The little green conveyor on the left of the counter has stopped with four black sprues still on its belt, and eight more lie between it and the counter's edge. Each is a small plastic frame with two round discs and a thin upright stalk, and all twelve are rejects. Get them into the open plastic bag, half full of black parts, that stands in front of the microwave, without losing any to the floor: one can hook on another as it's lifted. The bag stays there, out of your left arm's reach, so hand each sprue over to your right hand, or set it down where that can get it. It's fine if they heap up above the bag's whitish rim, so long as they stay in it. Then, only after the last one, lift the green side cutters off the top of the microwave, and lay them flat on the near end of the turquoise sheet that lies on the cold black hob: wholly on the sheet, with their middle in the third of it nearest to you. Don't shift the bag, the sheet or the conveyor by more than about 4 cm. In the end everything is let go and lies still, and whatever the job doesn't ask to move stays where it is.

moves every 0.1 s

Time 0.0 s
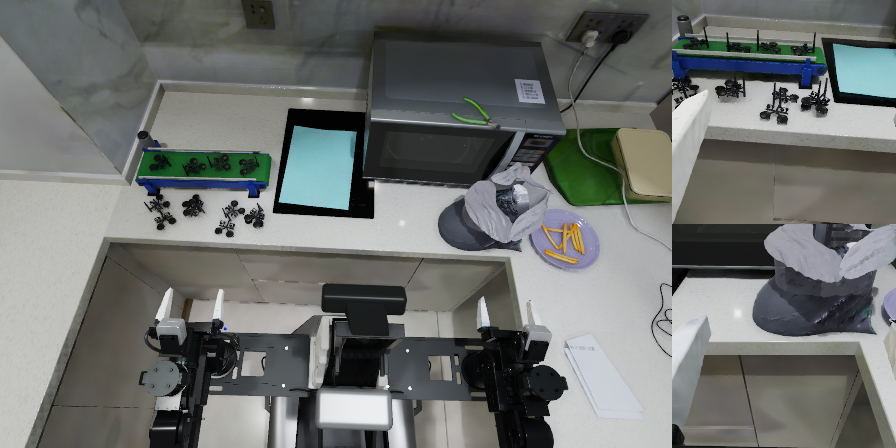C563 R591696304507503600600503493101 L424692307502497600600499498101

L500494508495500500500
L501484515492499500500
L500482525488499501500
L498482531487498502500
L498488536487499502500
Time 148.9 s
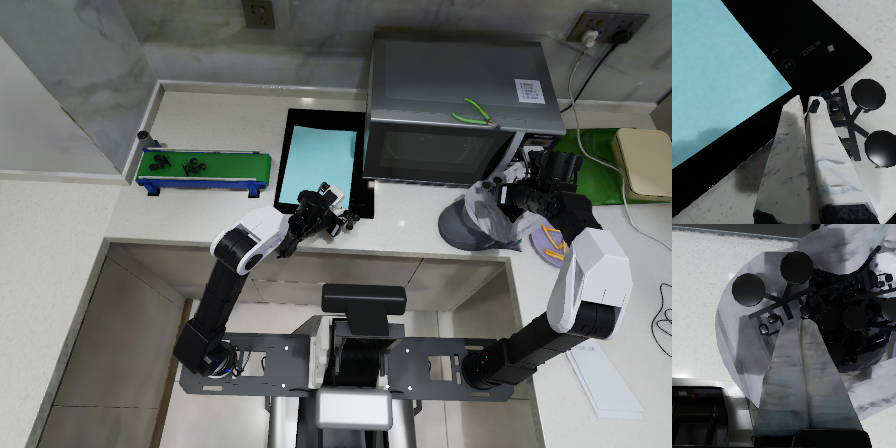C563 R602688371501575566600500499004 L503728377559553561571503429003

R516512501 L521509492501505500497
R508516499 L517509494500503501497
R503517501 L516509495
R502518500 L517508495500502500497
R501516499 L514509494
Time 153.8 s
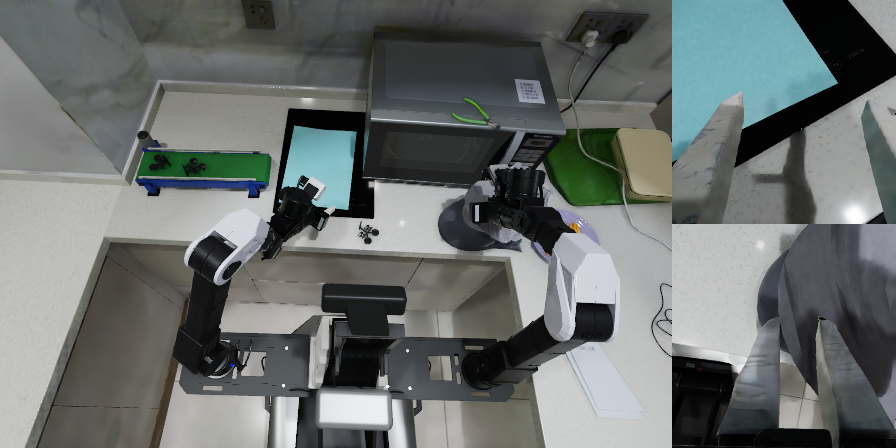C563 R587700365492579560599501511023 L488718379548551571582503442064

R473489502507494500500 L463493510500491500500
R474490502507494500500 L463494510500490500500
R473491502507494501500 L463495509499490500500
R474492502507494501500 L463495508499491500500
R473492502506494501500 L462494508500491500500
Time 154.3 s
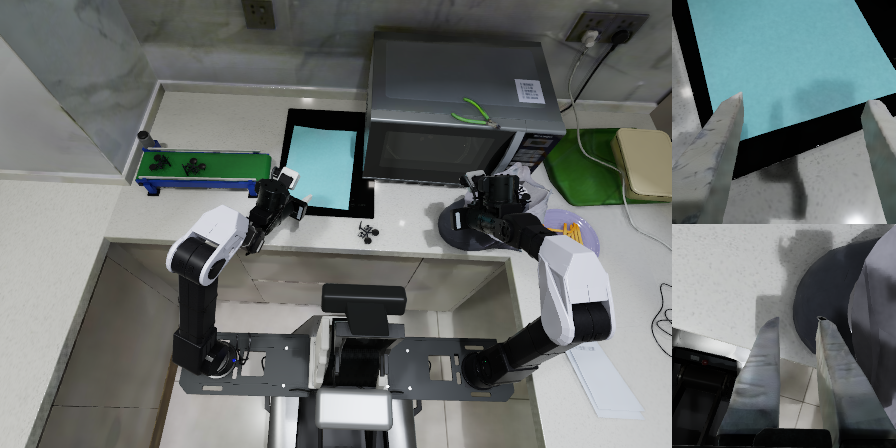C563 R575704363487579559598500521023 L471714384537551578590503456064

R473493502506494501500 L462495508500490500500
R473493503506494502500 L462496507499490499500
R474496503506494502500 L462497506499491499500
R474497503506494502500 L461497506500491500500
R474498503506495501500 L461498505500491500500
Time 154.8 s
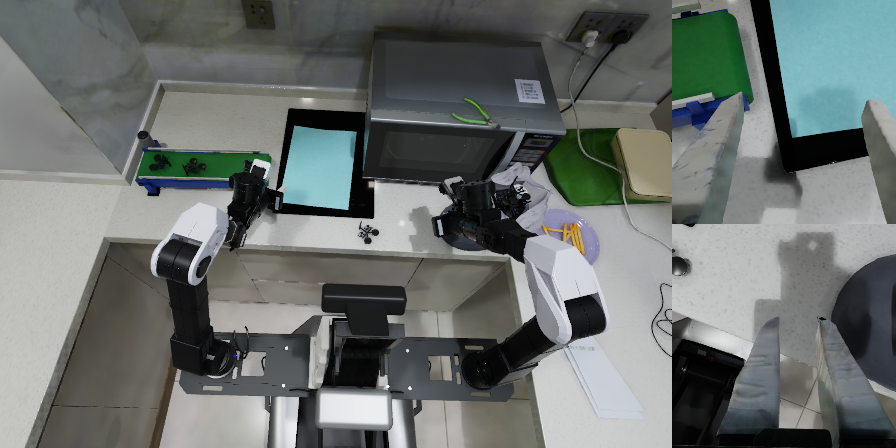C563 R565708361481579559596501529023 L455712389525550583595502470064

R474497503506495501500 L462498505499491500500
R472497503505494502500 L462499504499491500500
R473498504505494503500 L462498504500491500500
R473498504505494503500 L462498504500491500500
R473499503505494502500 L462499504500491500500
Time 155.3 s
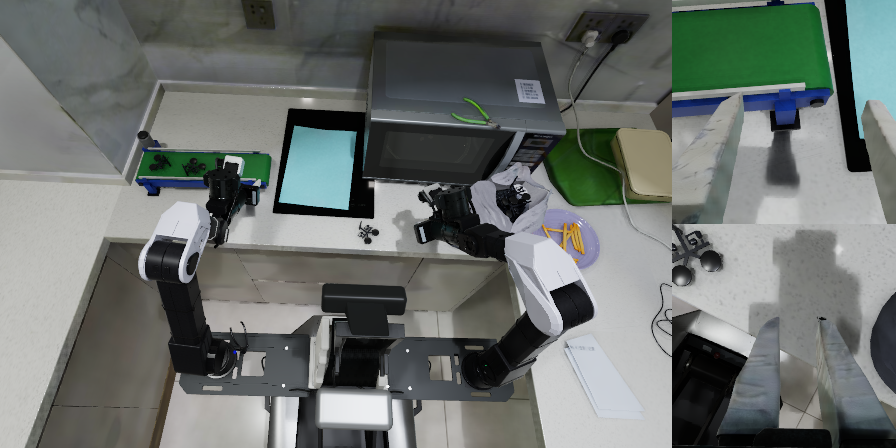C563 R555713360477579557593500538023 L437712391512551585599501485064

R472498503505494502500 L462499504500491500500
R472498503505494503500 L462500504500491500500
R472498504505495503500 L462501503500491499500
R472499504505495503500 L461501503499491499500
R471499503505494503500 L461500503499491500500
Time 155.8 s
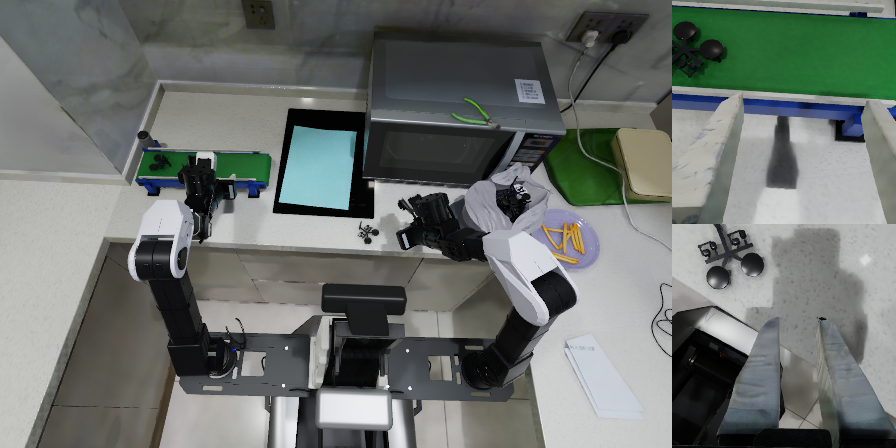C563 R543720359471579554588500547023 L418711394498551586600501502064

R471499503505494503500 L462499504500491500500
R471499503504494503500 L462500504500491500500
R472498504504495503500 L463501503500491499500
R480494505505497503500 L476501502500494499500
R481491506505497504500 L480501501499495500500
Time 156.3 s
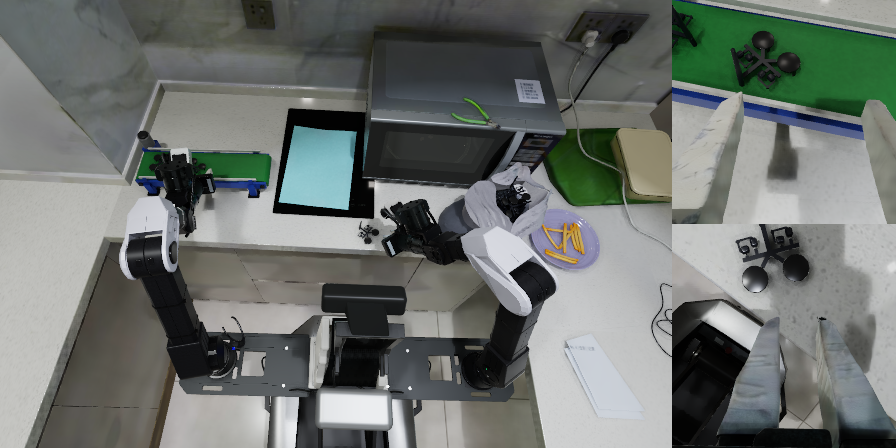C563 R534726357468580550584500554023 L403710396488550585599500514064

R481490507505497504500 L480501501499496500500
R481490507505497504500 L479501502500495500500
R482490507505498504500 L482501501500496500500
R484488507505498504500 L487501501499497500500
R485487507506498504500 L489501500
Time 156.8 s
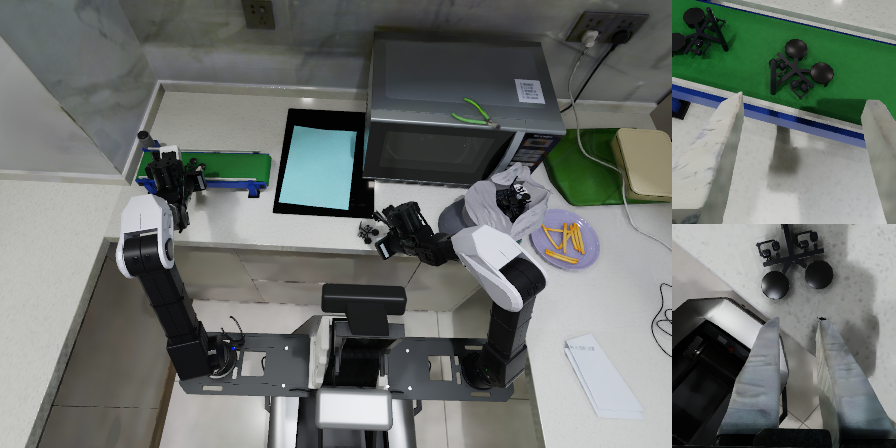C563 R530728356466580549582500557023 L395710397483551584598500520064

R486486508506499504500 L490501500500498500500
R486486507505499505500 L490502500500497500500
R487486507505498505500 L491501500
R487485508505499504500 L491501500500498499500
R488485508505499504500 L493500500
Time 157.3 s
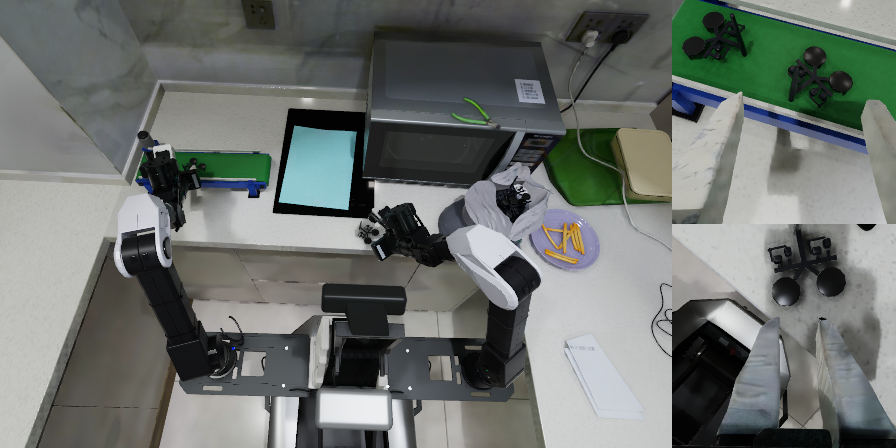C563 R527730356465580548581500559023 L391710398480550584597499524064

R489484508506499505500 L496501500
R492483509505500505500 L498501500
R492483508505500504500 L499502499
R492483508505500504500 L499502499
R492483508505500504500 L499502499
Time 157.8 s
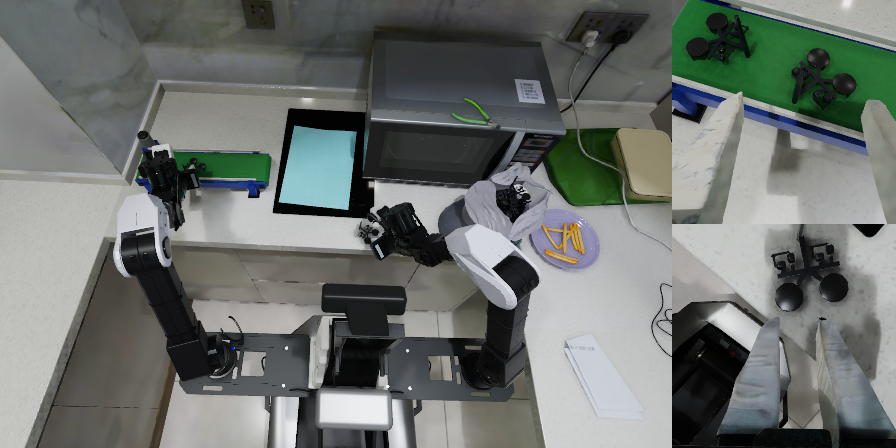C563 R526729357464579549581500559023 L391710398479550584597499524064

R494486506504500503500
R496491504503500502500
R498495502
R499498501
hold
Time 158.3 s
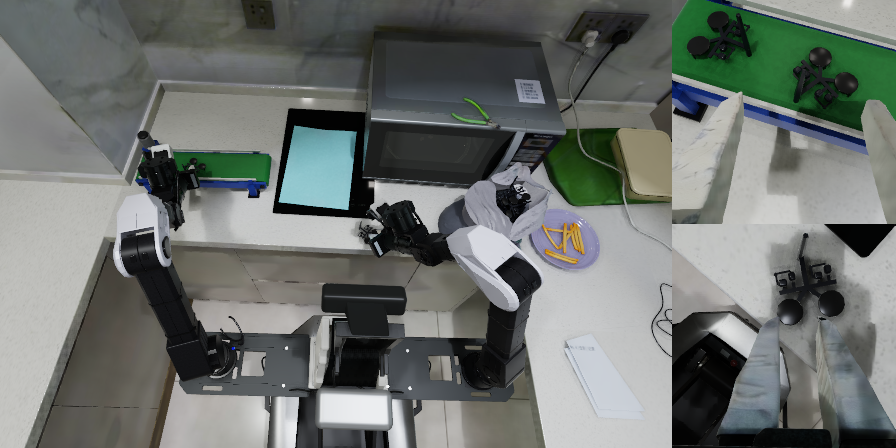C563 R525726358462577551581500559023 L390710398479550584597499524064

hold
hold
R496503505 L499504504499500500462
R493506509 L498508508499500500462
R490511513 L497512511500500500476
R490516514 L497513512501500501495
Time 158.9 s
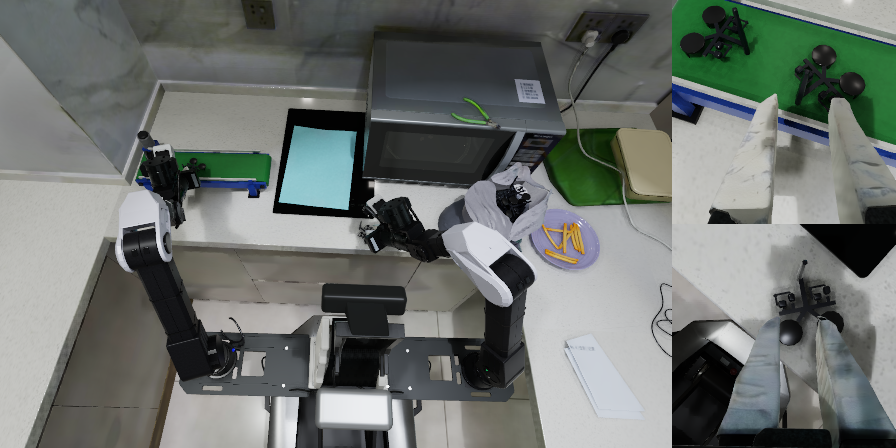C563 R523726361461576552581500559023 L390713400479552583597499524028

R489518514 L497512513
R490517513 L497511513
R494514508 L498506509
R495512507 L499505507
R495510507 L499505507
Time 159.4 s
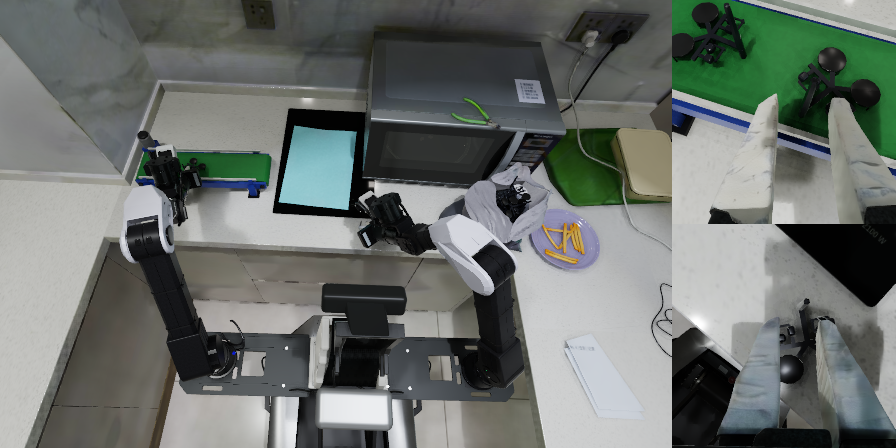C563 R518731367461576552581500559023 L388719404479551583597499525027

R495509507 L499504508
R496509506 L499505507
R498508503 L500502505
R498508503 L500501505
R498507504 L500501505
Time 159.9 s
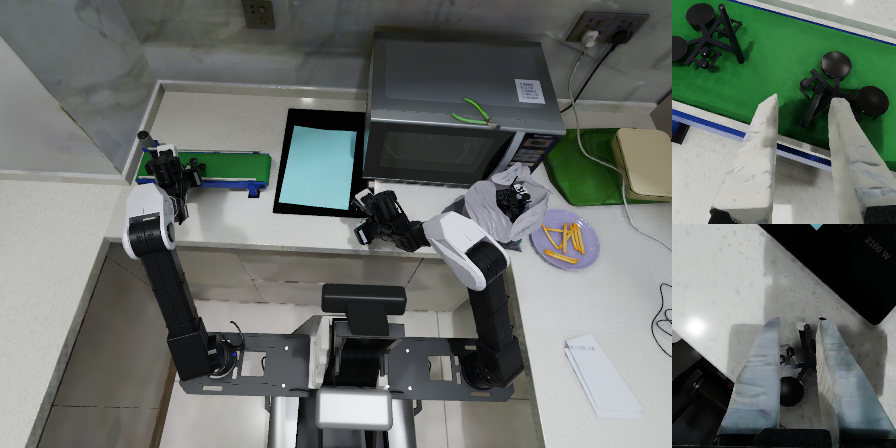C563 R516733370461576552581500559023 L387721406479551583597499525027

R497507505 L500502506
R498507503 L500502505
R500506501 L501501503
R501504500 L501499502
R501503500 L501498502
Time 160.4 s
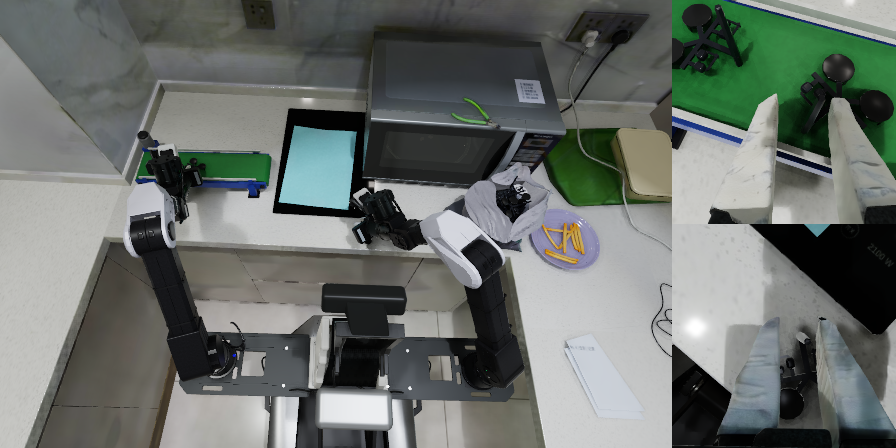C563 R515735371461576552581500559023 L387722408479551583597499525027

R501502500 L501498501
R501503500 L501498501
R501502500
hold
hold
hold
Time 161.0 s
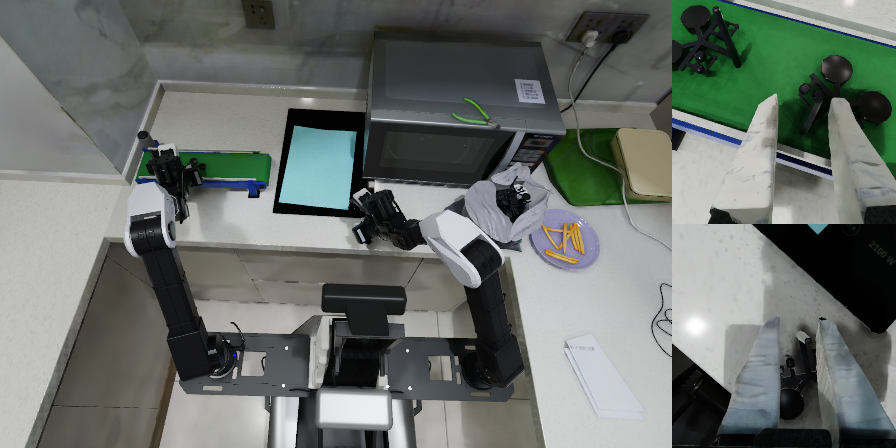C563 R515735371462576552581500559023 L387722408479551583597500524027

R500500500500500500476 L500500501500500500473
R500500500500500500476 L500500500500500500473
R500500500500500500490 L500500500500500500487
hold
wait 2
R500489500 L500490500
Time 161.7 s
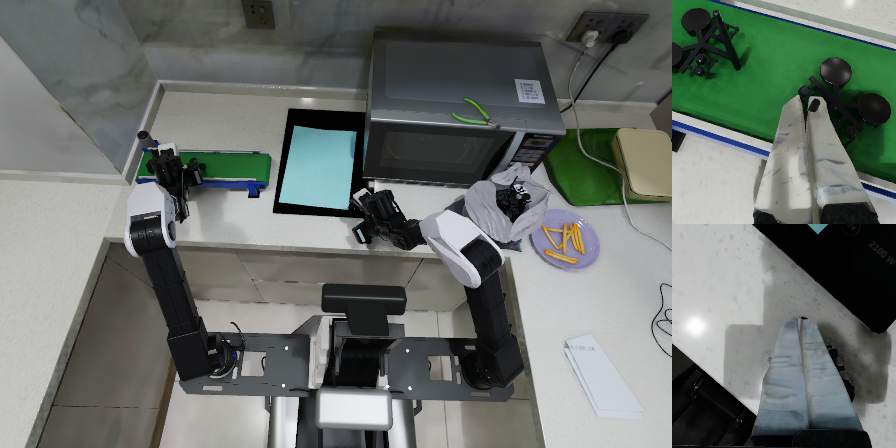C563 R515735371462576552581500559003 L387722408479551584597500524003

R500477500 L500480500
R500469500 L500472501
R498463502 L500469501
R498474502 L500481501
R499487501 L499492501
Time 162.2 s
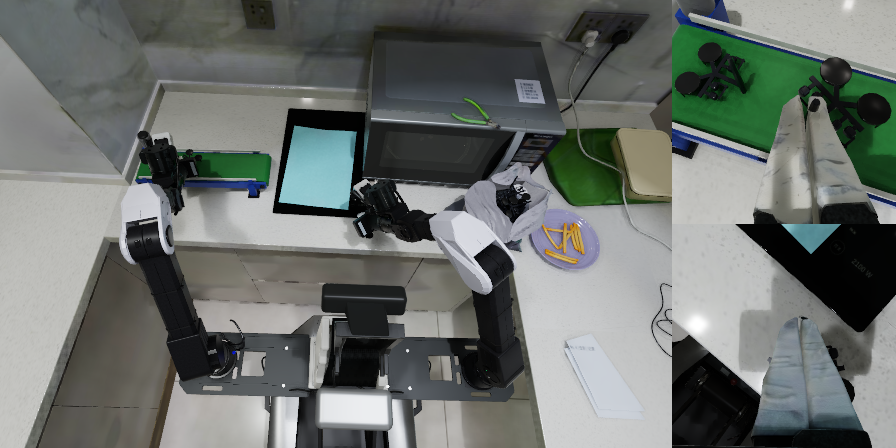C563 R515724371462577552581500559003 L388711408479550584597500524003

R500496500
hold
hold
hold
R507495501500502500497 L510501497499502499497
R514490502500503500497 L520500494499505500497
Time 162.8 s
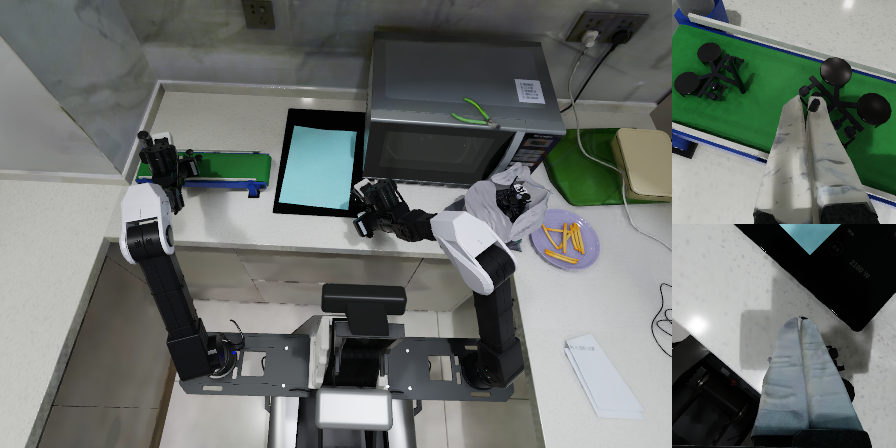C563 R516724371462577552581500559003 L389712408480551584597500524003

R522484505500505501497 L530499492500508500497
R527479506501507501497 L535499491500509500497
R529478506501507500497 L537500490500509500497
R528477505501507501497 L538500490500509500497
R528478506501507501497 L537500489500509500497
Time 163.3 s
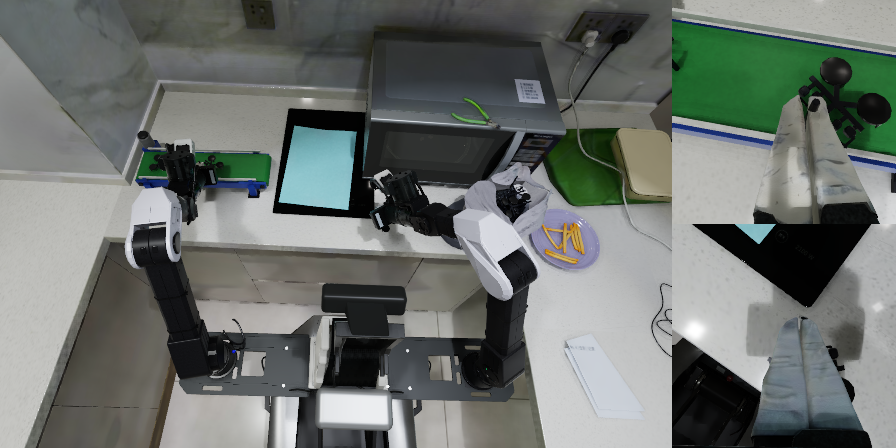C563 R527717373467577554586501551003 L403712404491551585599499511003

R528478506501507501497 L537500489500509500497
R528478506501507500497 L537500489500510501497
R528478506501507500497 L537500490500510501497
R528477506502507501497 L537500490500509500497
R528477506502507501497 L537499489500509500497
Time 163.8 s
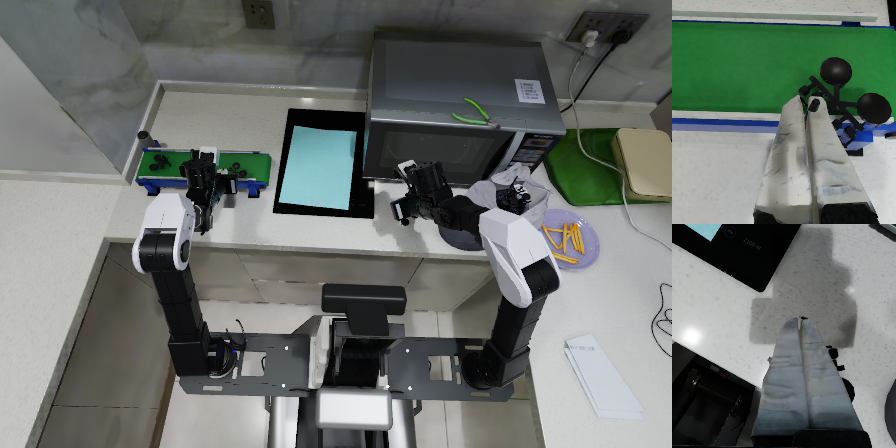C563 R541708374474578558591500541003 L422712398504551586600500495003

R528477506501507501497 L538499489500510500497
R528477507501507501497 L537499489500510500497
R528477507502507501497 L537500489500509500497
R528478506502507500497 L537500489500509500497
R528478505501507500497 L537500489500509500497
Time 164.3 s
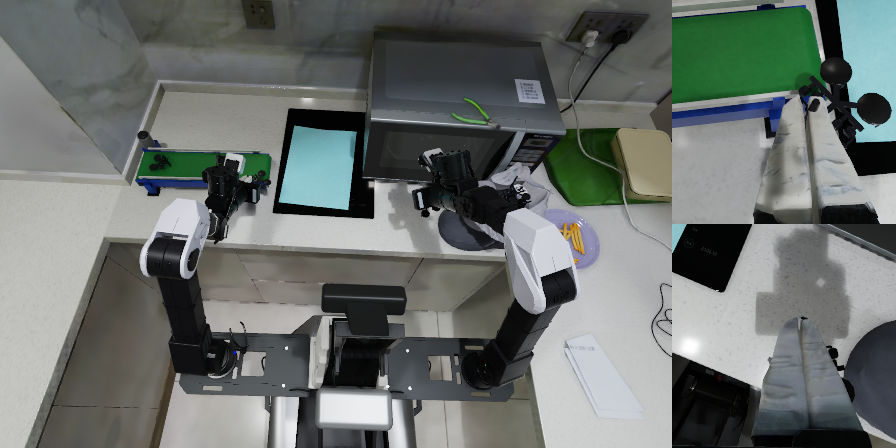C563 R555699376481578560595500530003 L440712392518552584598500479003

R528478506501507500497 L537500490500509500497
R529479507502507501497 L537501489500509500497
R529481506502507501497 L537502489500509500497
R531484505501507500497 L536504489499510500497
R531485506501507500497 L536505489500510500497
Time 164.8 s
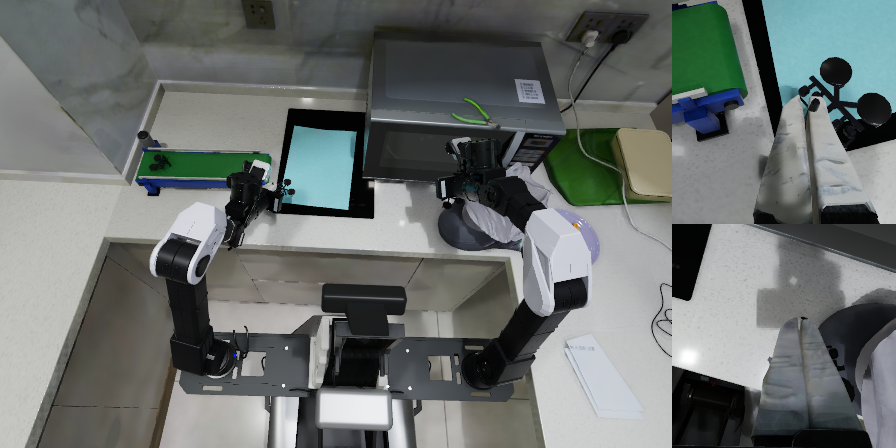C563 R568692378488577563598500519003 L457713387530552580593500464003

R532487506501507500497 L535506489500509500497
R532489506501507500497 L536508489499509500497
R533492506501507500497 L536510489499509500497
R533494506501507500497 L536510489500509500497
R534496506500507500497 L535511489500509500497
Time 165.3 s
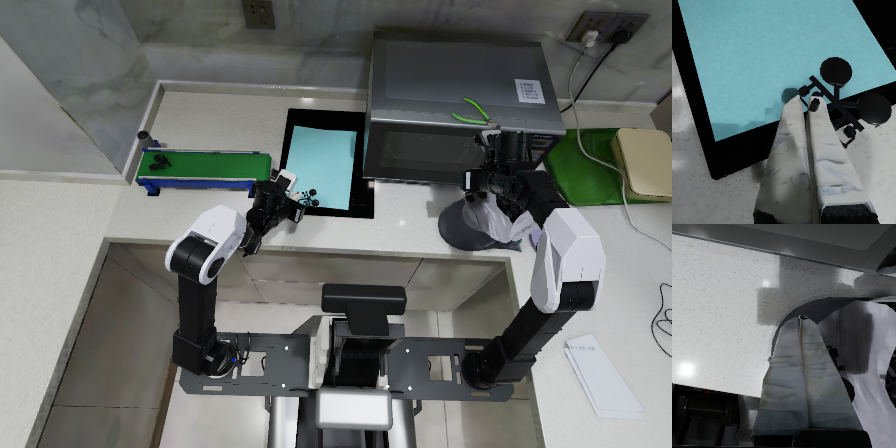C563 R583687380495576564600500507003 L475717382543552574587500450003

R534497506500507500497 L534513489499509500497
R534498506500507500497 L534513489499509500497
R533500506500506500497 L534513490499509500497
R534499506500507500497 L534512490499509500497
R534499506500507500497 L535512490500509500497
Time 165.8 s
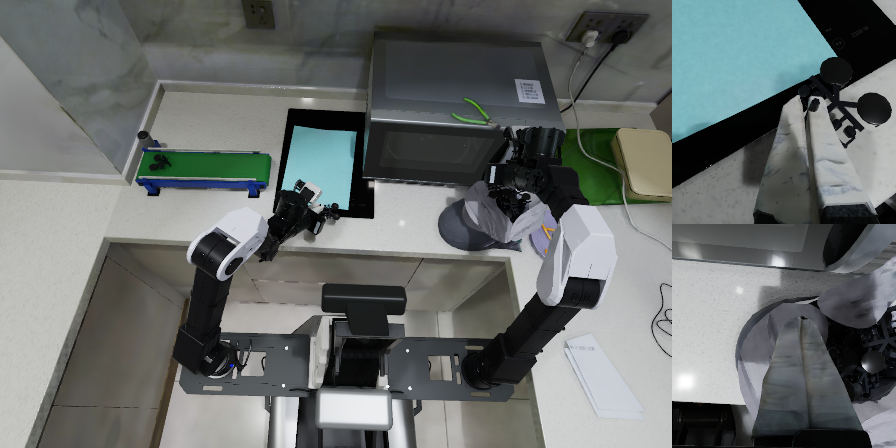C563 R597686382502576565600500498003 L488723377551554567580500439003

R534499506500507500497 L536511490500509500497
R534500506499507500497 L535512490500509500497
R532507506499506500497 L534513490500508500497
R528513506500505500497 L532513491500507500497
R517512503500504500497 L522509494500505500497
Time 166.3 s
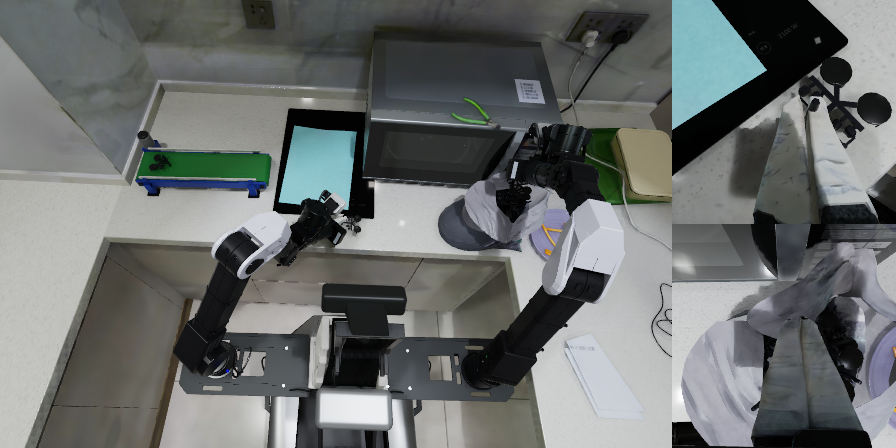C563 R613687384509576565599500487003 L505730371560554559570500428003

R508516501 L517508495500503499497
R503517501 L517509496500502499497
R502518500 L517509495
R502515499 L514508495500502500497
R502512499 L511506497
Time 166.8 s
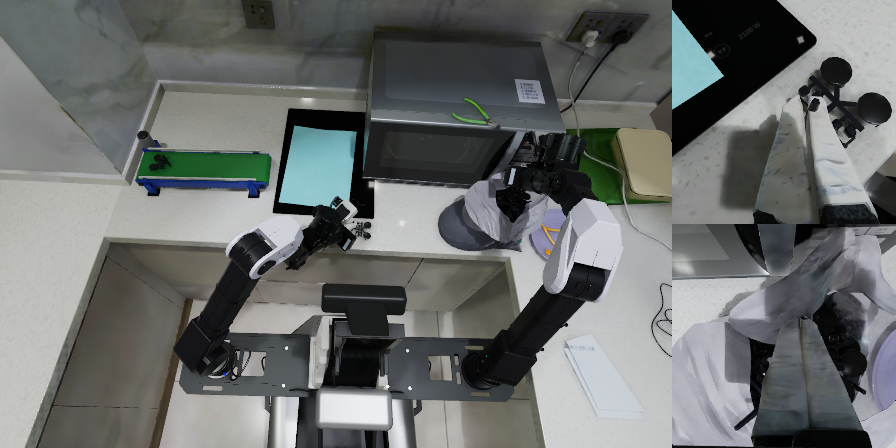C563 R614694385510576564599500486003 L512733369563554556567499426003

R501510500 L508505499
R501509500 L507505498
R501509500 L507504498
R501508500 L507504498
R501508500 L507504499
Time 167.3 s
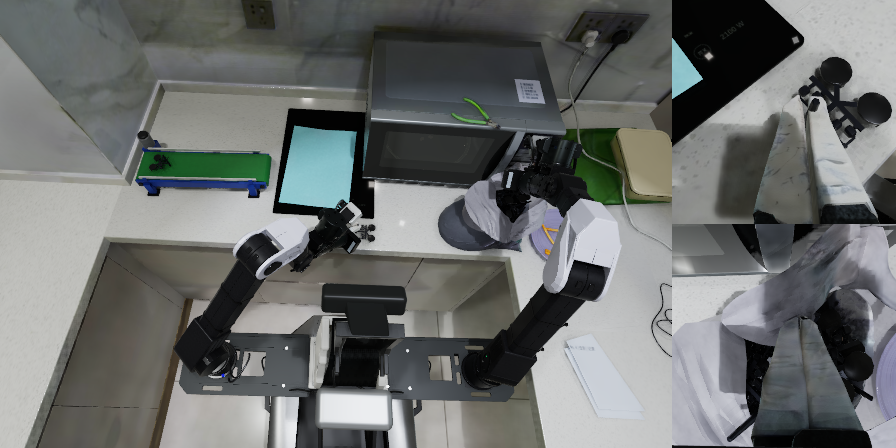C563 R615697385510576565599500486003 L515736368563554556567499426003

R500506500 L505503499
R500506499 L503501499
R500505498
R500505498
R500505498
R500505498
R500505498
R500505498
R500505498
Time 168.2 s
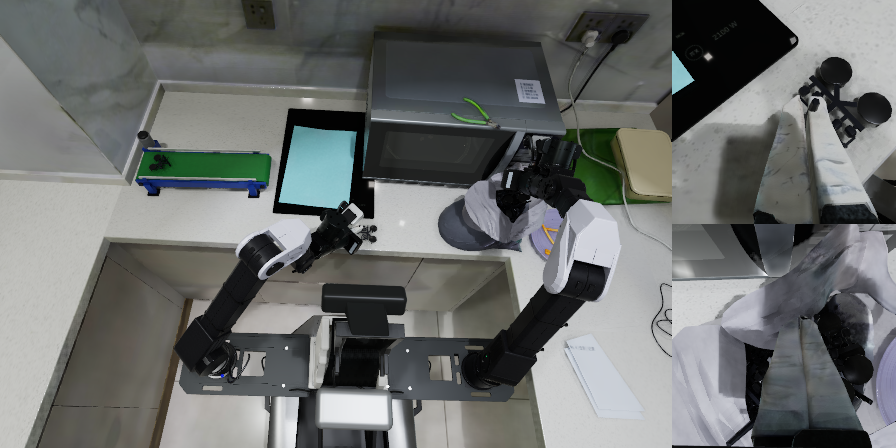C563 R615697385510575566599500486003 L516736368563554556567499426003

R500504499
R500504499
R500504499
R500504499
R500504499
R500503499
R500503499
R500503499
R500503499
R500503499
R500503499
R500503499
R500503499
R500503499
R500502499499500501521 L500499500500500500540
R500501499499500501521 L500498500500500500540
R501490501501500500514 L497489498500500500540
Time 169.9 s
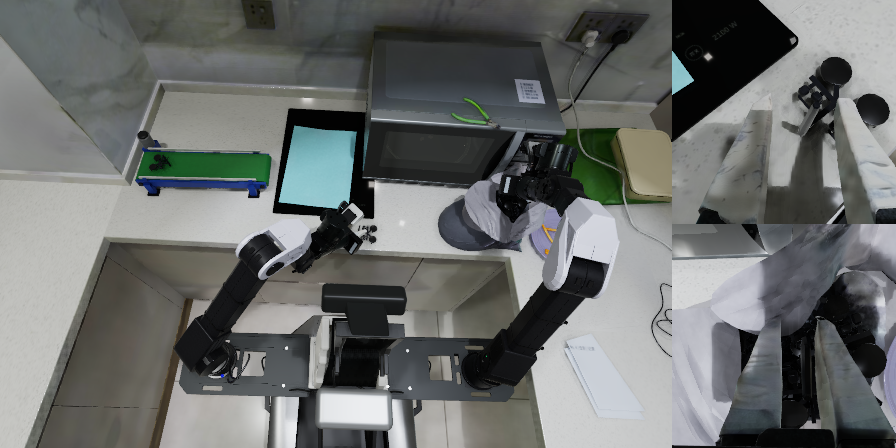C563 R614702383508579561599501486022 L516736368563554556567499426033

R501473504505500499500 L495481496500500500531
R496463502507499498500 L490470496501499500518
R492459500508498498500 L485467497501498500507
R484465498507496499500 L476474505500496500500
R477472497508494499500 L470481512500494500500
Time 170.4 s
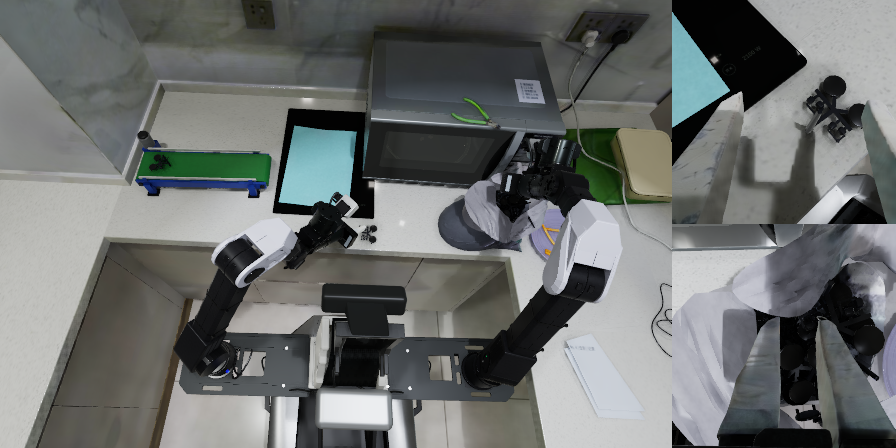C563 R611697380507580559599501488023 L510723368561552559570499429064

R474479496507493499500 L465489516500492500500
R473483495507493499500 L465493517500491500500
R473484496507493499500 L465493517500491500500
R472484495507493499500 L466492518500492500500
R473484495507493499500 L465493518500491501500
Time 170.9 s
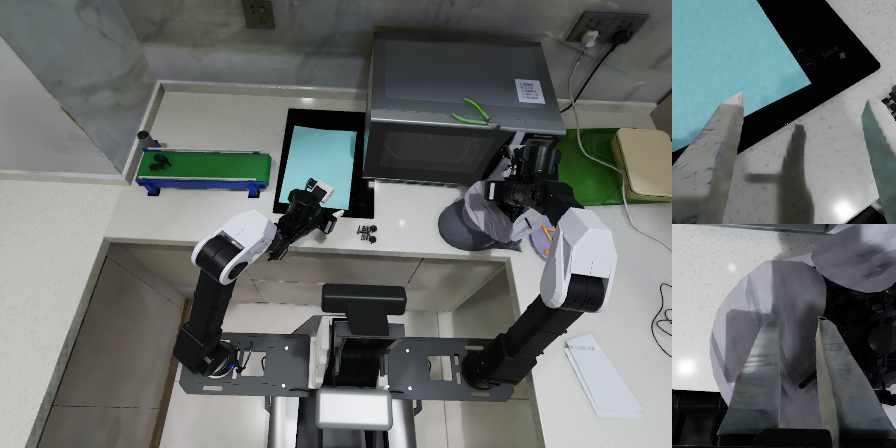C563 R600698377501580560600501497023 L496720376553552567579499438064

R473484495507493500500 L466493518500491501500
R473484496507494500500 L466492517501492500500
R473484496507494500500 L466491518501492500500
R472485496507493500500 L465492518500491500500
R473486496507493500500 L466492517500491500500
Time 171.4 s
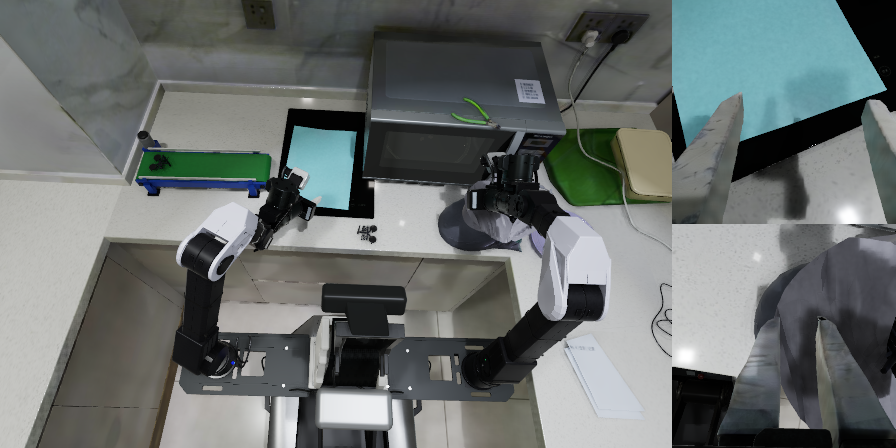C563 R587700372494580560600501509023 L478717385541553574588500452064

R473488496507494501500 L465492516501491500500
R473489497507494501500 L464492515501491500500
R473490497506493501500 L463493514501491500500
R473490497506493501500 L463493514501492500500
R473491497506494501500 L463494512500492500500
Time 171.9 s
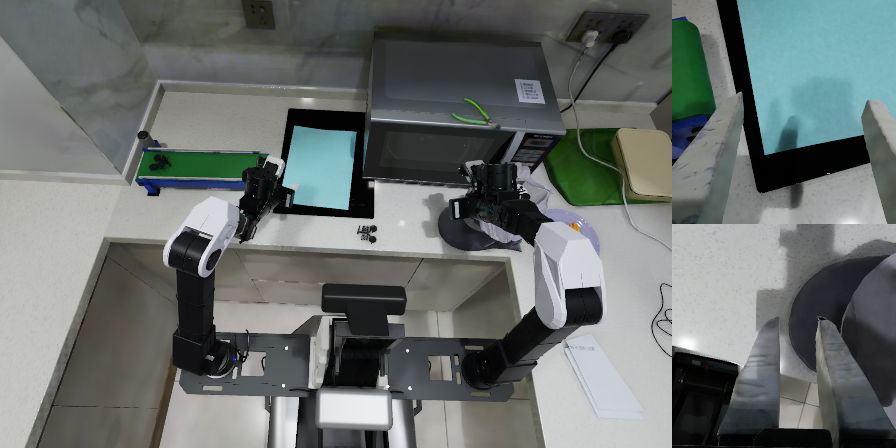C563 R577703369488580559598501518023 L463715392531553579593500464065

R473492497507494501500 L462494511500491500500
R473493498507494501500 L462495510500491500500
R473494498506494501500 L462495509501491500500
R472494498506493502500 L462496507501491500500
R473495499506493502500 L461497506500491500500
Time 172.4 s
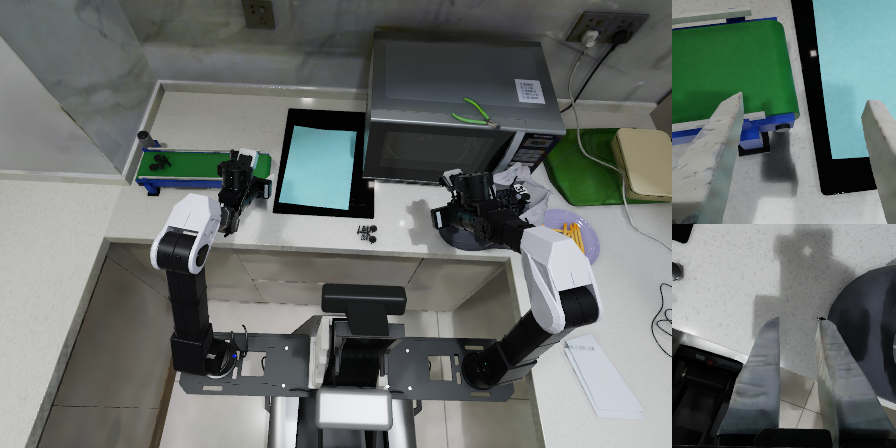C563 R564707366483579558596500528023 L444713397518552583598500480065

R473497498505494502500 L461498505500492500500
R473498499505494502500 L461498505501492500500
R473498499505493502500 L461499504500491500500
R473498499505493502500 L461500504500491500500
R472498499505494503500 L461498504500492500500
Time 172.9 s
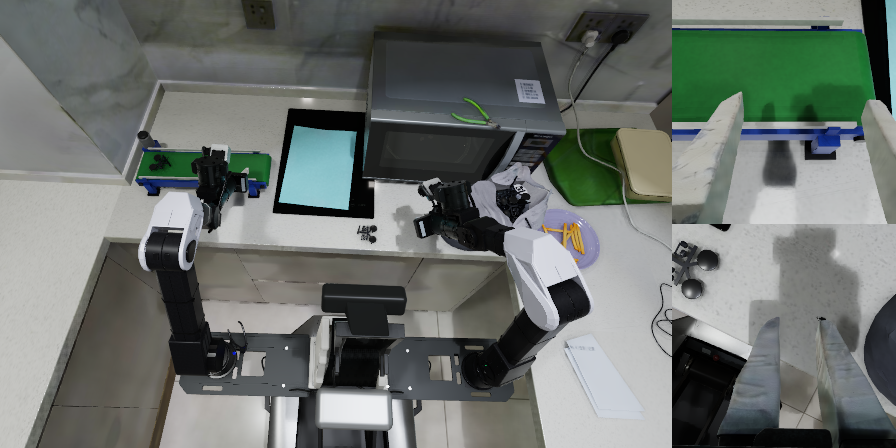C563 R554713363477579556593500538023 L426712400505552586600499494065

R472498498505494503500 L460500503500492500500
R472498498505493502500 L460499503500491501500
R472498499505493502500 L461499503500491501500
R472499499505494503500 L461499503500492500500
R472499499504494503500 L460499503500491500500
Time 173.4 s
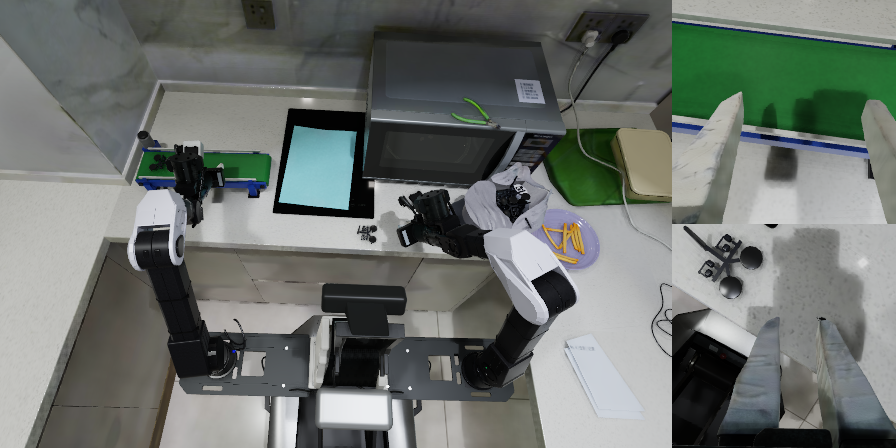C563 R543719360471579554588500547023 L408711402493551586600499508065

R471499498504494503500 L460500503500491500500
R471498499505493503500 L461500503500492500500
R471499498504493503500 L460500503500491500500
R472499498504494503500 L462499503500491500500
R479495501504496503500 L475499502500495500500
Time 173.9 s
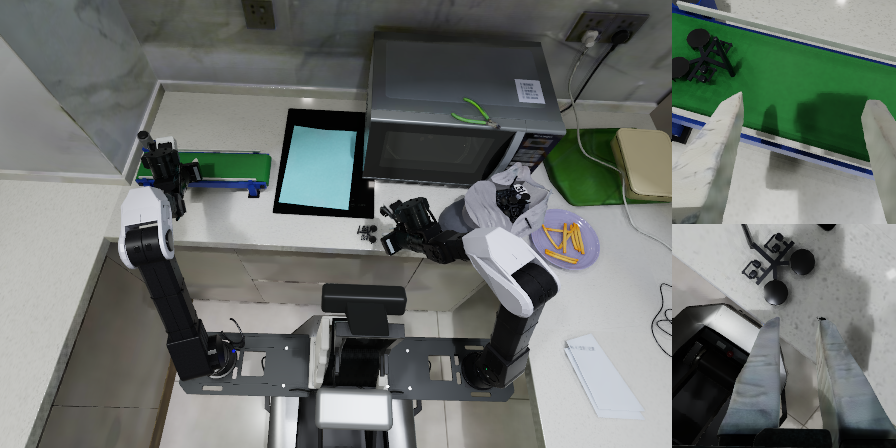C563 R533724357466579551584501554023 L391711404482551584598500521065

R481493502504496503500 L479499501500496500500
R481492503505497503500 L479500501500495500500
R480492502505497504500 L479500501500495500500
R482491502504497504500 L482500501500496500500
R485489503504497504500 L485500501
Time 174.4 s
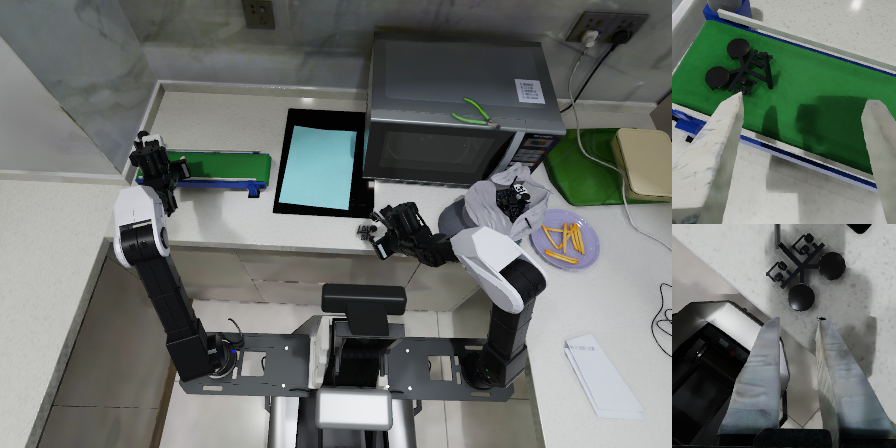C563 R528727356465580549581500558023 L382711406476551583596499528065

R486488504505498504500 L488500500500497500500
R487487505505498504500 L490500500
R487487505505498504500 L491500500
R487487505504498504500 L490500500500498500500
R487487504504498504500 L490501500
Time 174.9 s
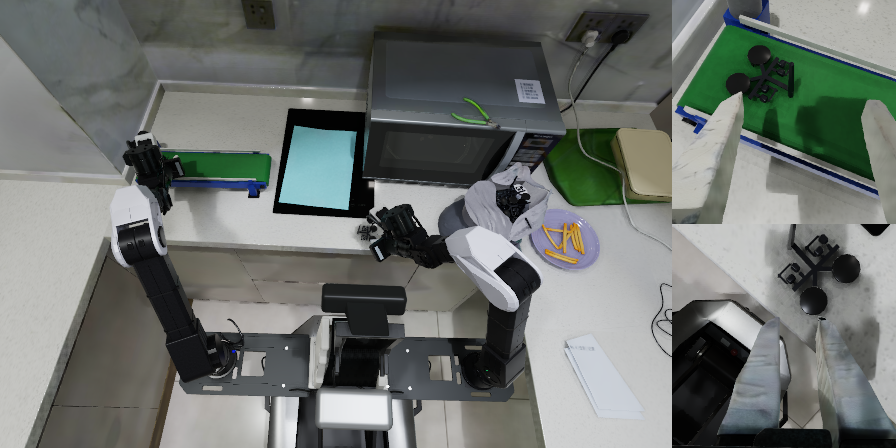C563 R526729355464580548580500560023 L378711406473551582595499531065

R488487505505499504500 L493500500
R490485506505499504500 L495500500
R491484506505499504500 L497500499
R492484506505500504500
R492484506504500504500
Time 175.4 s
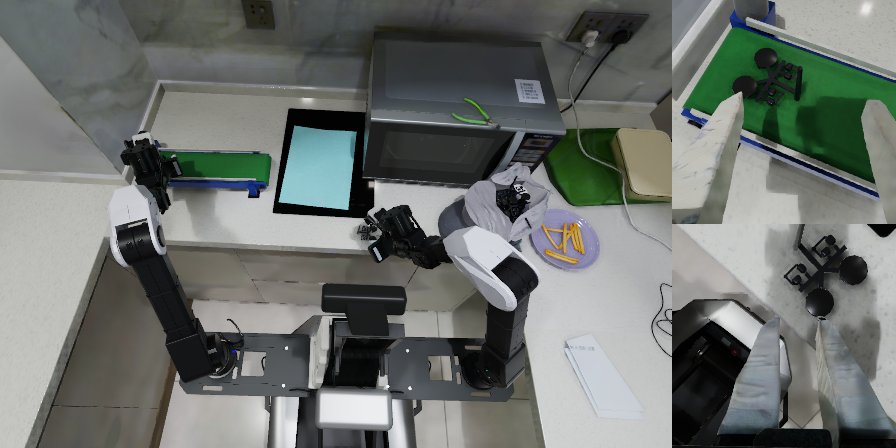C563 R525729355463580548579500561023 L376710406473551582595499532065

R491484506504499504500
R494487505504499504500
R497491503503500502500
R498495501
R499498500
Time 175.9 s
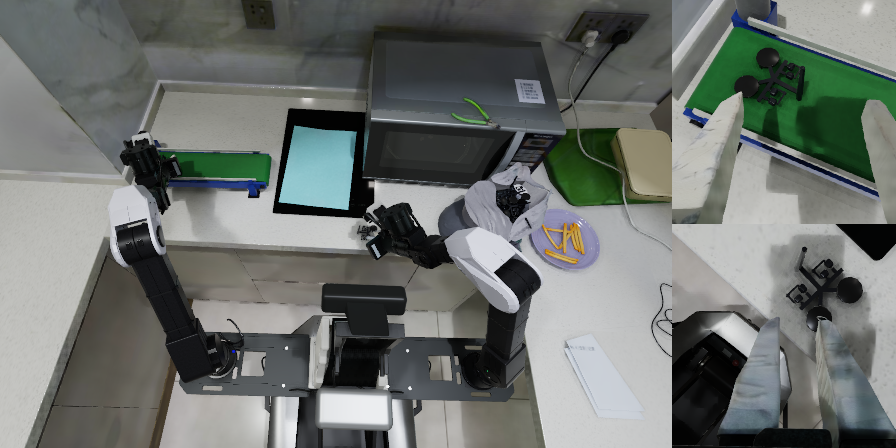C563 R523726356461577551579500561023 L376711406472551582595499532065

hold
hold
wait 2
R496505505 L498505505500499500462
R492509510 L496511510500499500462
R488514515 L496516515500500500476
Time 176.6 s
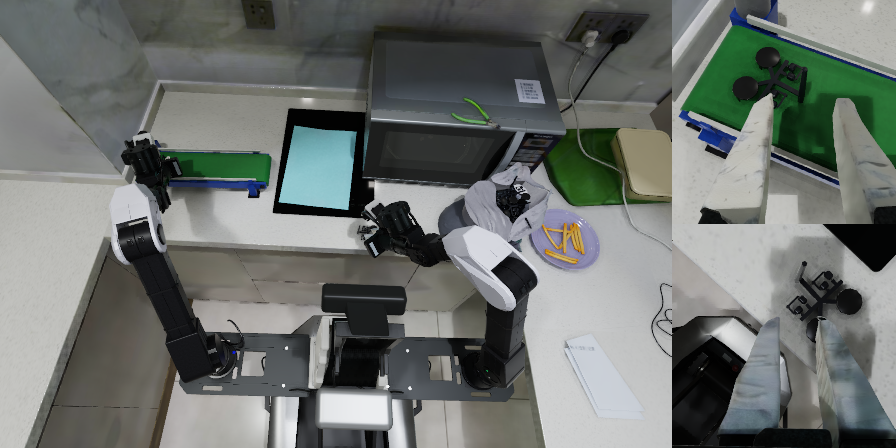C563 R521726359460576552579500561023 L375714408472552581595500532030

R488518515 L495516515500500500495
R492515510 L496509511
R493514508 L497506510
R493512508 L497506510
R493510509 L498506509
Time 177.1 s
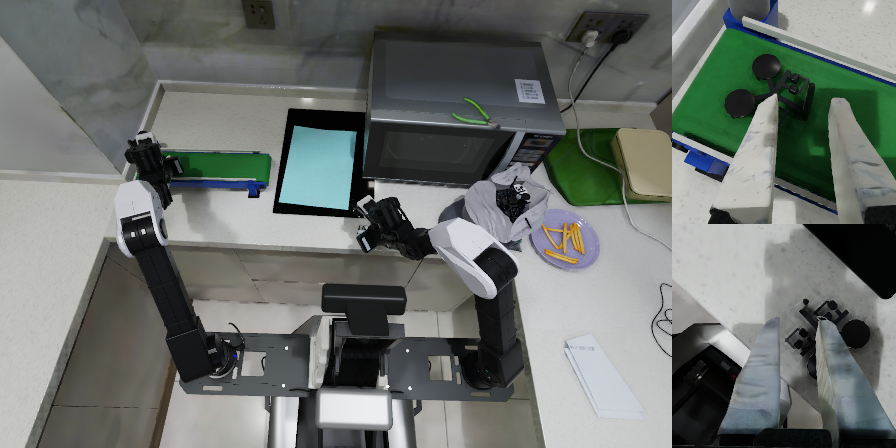C563 R517731363460576551579500561023 L373718412472551581595500533027

R495510506 L499507507
R496508504 L499504506
R497507504 L500502506
R496506505 L500503506
R495506505 L499504506
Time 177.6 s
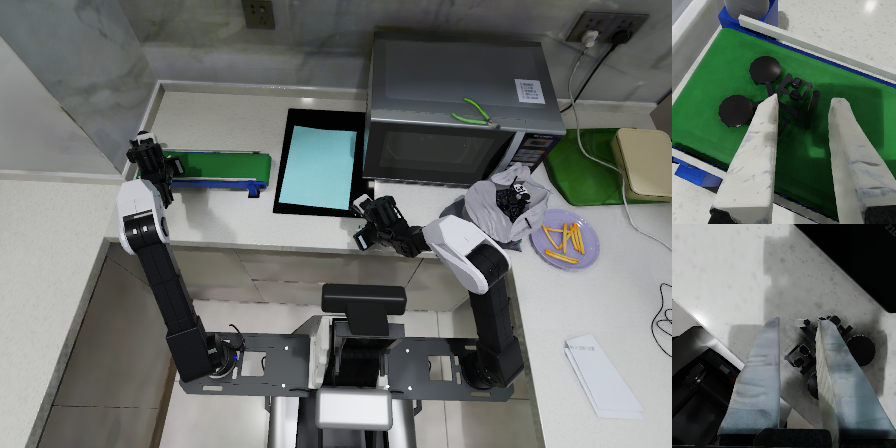C563 R515734366460576551579500561023 L372721415472552581595500533027

R496507505 L499504506
R497506503 L500502504
R499504501 L501500502
R500502500 L501498502
L501499502
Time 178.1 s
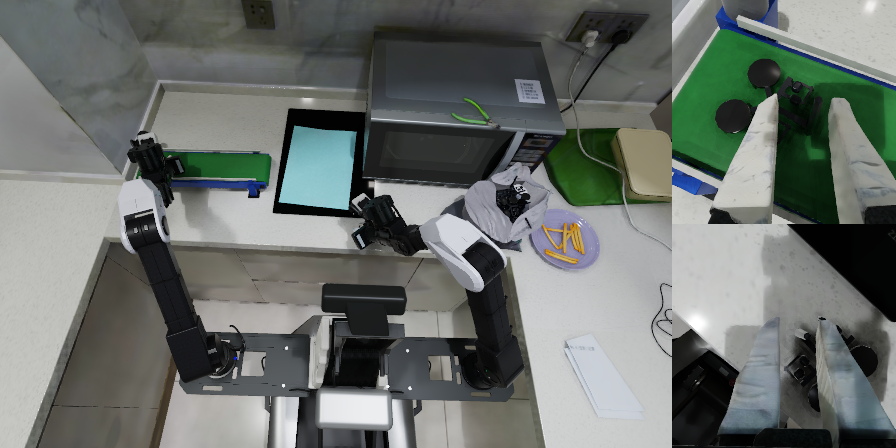C563 R514735367460576551579500561023 L372722416472551581595500533027

L501499501
hold
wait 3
R500501500500500500477 L500499500500500500472
R500501500500500500477 L500499500500500500472
R500500500500500500490 L500500500500500500487
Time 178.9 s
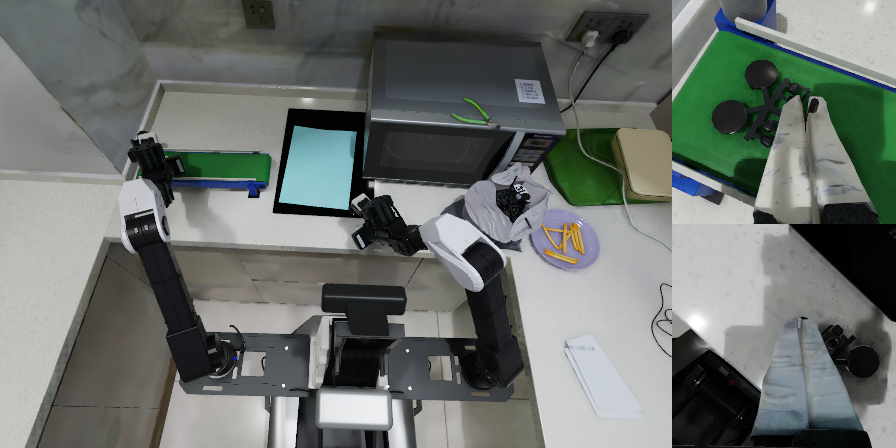C563 R514735367460576551579500561004 L372722416472551581595500533004

hold
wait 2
R500489500 L500490500
R500478500 L500480500
R499469501 L500472501
R498463503 L499468502
